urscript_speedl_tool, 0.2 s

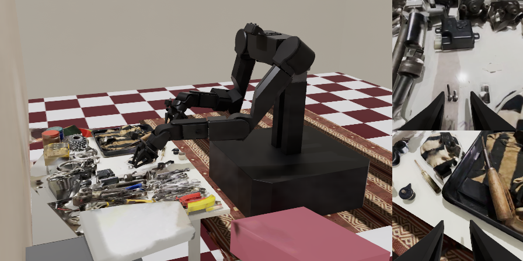R -130 724 2014, -45 70 -55, -77 0 64, 34. L -249 762 1688, -67 70 -25, -37 -2 93, 33. Camera 803, 0 34 94, 100 0 0

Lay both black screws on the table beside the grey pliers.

speedl(in_tool([0.000, 0.000, 0.000, 0.00, 0.00, 0.00]), a=5) # right
rq_move(168) # right
speedl(in_tool([-0.002, -0.003, 0.004, 0.01, 0.02, 0.01]), a=5) # left
rq_move(170) # left
